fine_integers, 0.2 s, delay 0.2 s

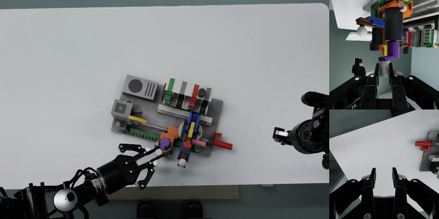R 311 -302 213, 4 -1 -100, 27 96 0, 35. L 291 46 171, 46 -85 -25, 88 48 -1, 19. Camera 186 27 1243, 21 0 -98, -1 -100 0
31126,-30174,21348,4251,30733,-69,3548,29135,4612,17114,9664,16291,-7546,1900

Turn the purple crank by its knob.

31118,-30170,21347,4256,30740,-70,3562,30871,6785,16955,9642,16353,-7384,0
